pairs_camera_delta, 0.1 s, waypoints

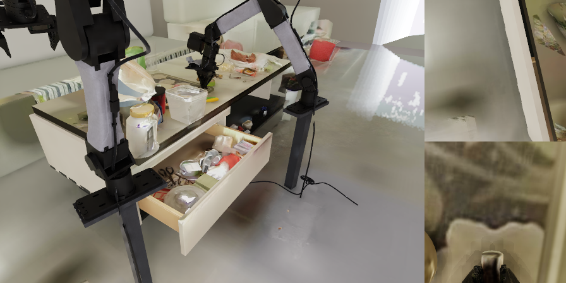R -39 -260 1230, -19 77 60, 55 -43 72, 11. L -440 -227 646, -32 56 77, 74 -35 57, 94. Camera 458, 0 -85 -53

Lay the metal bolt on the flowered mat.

R: position x=-6 y=-7 z=+5 rotation rx=+2.4 ry=+0.3 rz=+1.8 grip=-10 | L: position x=+0 y=+0 z=+0 rotation rx=+0.1 ry=+0.0 rz=+0.0
